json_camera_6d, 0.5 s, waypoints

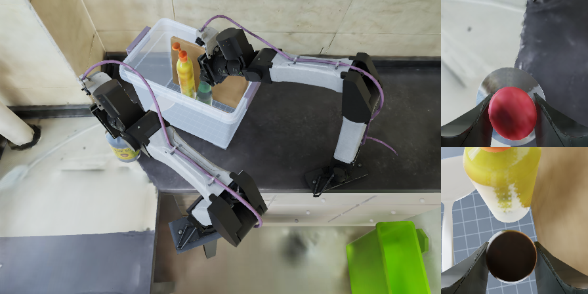R -51 -237 913, -71 -22 67, 59 -71 38, 33. L -294 -73 773, -65 -27 71, 67 -64 37, 29. Camera 895, 2 -44 -90
{"right": {"position": [-0.051, -0.237, 0.913], "rotation": [-0.397, -0.666, -0.632, 0.586, -0.714, 0.384], "gripper": 0.033}, "left": {"position": [-0.294, -0.073, 0.773], "rotation": [-0.357, -0.721, -0.594, 0.673, -0.640, 0.371], "gripper": 0.029}}

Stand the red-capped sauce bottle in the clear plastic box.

{"right": {"position": [-0.051, -0.239, 0.912], "rotation": [-0.396, -0.665, -0.634, 0.590, -0.713, 0.379], "gripper": 0.000}, "left": {"position": [-0.293, -0.079, 0.762], "rotation": [-0.341, -0.700, -0.628, 0.674, -0.648, 0.356], "gripper": 0.000}}
